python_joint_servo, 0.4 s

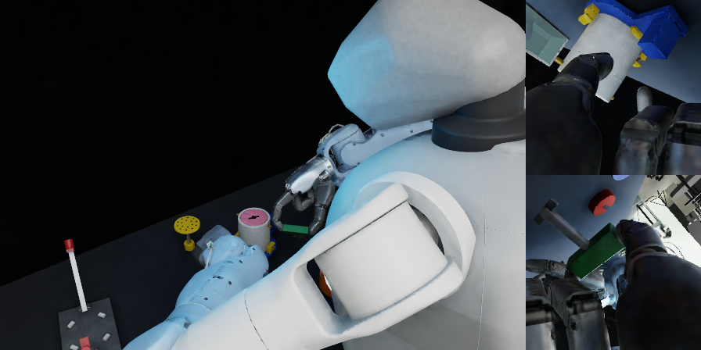R joints 68 -52 7 95 -95 15 22, 364 -50 127, -40 51 -76, -83 -55 7, 54, tips -59 -61 200, -57 -126 201, -27 -76 98, -7 -80 92, 11 -87 83. L joints 48 -46 15 102 -95 -18 -36, 453 51 73, 23 -60 -76, 93 36 0, 36, tips -50 74 198, -49 119 198, -22 76 100, -3 78 94, 16 85 83. Camera -194 547 797, 63 -56 -55, -66 -75 0
right.servo_j([1.189, -0.901, 0.123, 1.666, -1.661, 0.256, 0.387])
right.gripper.move(0.054)
right.move_thumb(-0.059, -0.061, 0.200)
right.move_index(-0.057, -0.126, 0.201)
right.move_middle(-0.027, -0.076, 0.098)
right.move_ring(-0.007, -0.080, 0.092)
right.move_little(0.011, -0.087, 0.083)
left.servo_j([0.837, -0.810, 0.263, 1.788, -1.656, -0.315, -0.622])
left.gripper.move(0.036)
left.move_thumb(-0.050, 0.074, 0.198)
left.move_index(-0.049, 0.119, 0.198)
left.move_middle(-0.022, 0.076, 0.100)
left.move_ring(-0.003, 0.078, 0.094)
left.move_little(0.016, 0.085, 0.083)

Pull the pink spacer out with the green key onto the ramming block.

right.servo_j([1.141, -0.863, 0.187, 1.633, -1.590, 0.260, 0.436])
right.gripper.move(0.038)
left.gripper.move(0.038)
left.move_index(-0.048, 0.118, 0.198)
